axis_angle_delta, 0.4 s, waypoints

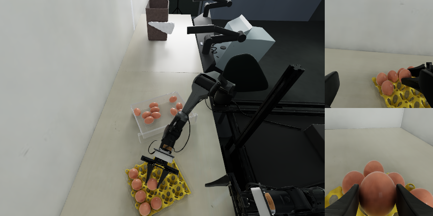R 374 219 89, 33 90 -27, 94 -33 5, 42. L 185 309 224, 99 8 -12, 9 -99 5, 98. Camera 330 399 736, 3 -66 -75, -100 -5 0

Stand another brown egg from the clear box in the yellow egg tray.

right position: 0.0 1.2 -1.4; rotation: 0.75 0.43 0.50 3.2; gripper: 3.1
left position: 0.0 0.0 0.0; rotation: -0.97 -0.02 -0.23 0.1
